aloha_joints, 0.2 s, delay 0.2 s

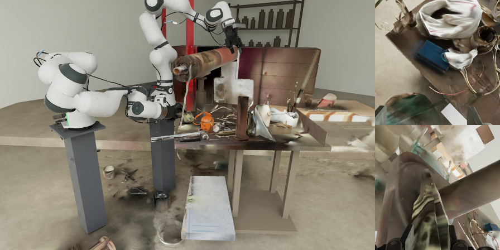R joints 142 -94 -127 -138 -40 191 -135, 308 184 55, -10 95 -31, 51 32 80, 42. L joints 21 -29 29 -138 -10 130 54, 352 648 386, 47 -2 -88, -1 -100 1, 89. Camera 1351 -770 505, -68 65 -35, 69 72 0
[0.366, -0.499, 0.507, -2.412, -0.174, 2.268, 0.943, 1.00, 2.485, -1.633, -2.209, -2.411, -0.702, 3.336, -2.351, 0.47]

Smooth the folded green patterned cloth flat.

[0.366, -0.499, 0.507, -2.412, -0.174, 2.268, 0.943, 1.00, 2.602, -1.381, -2.165, -2.434, -0.549, 3.290, -2.159, 0.47]
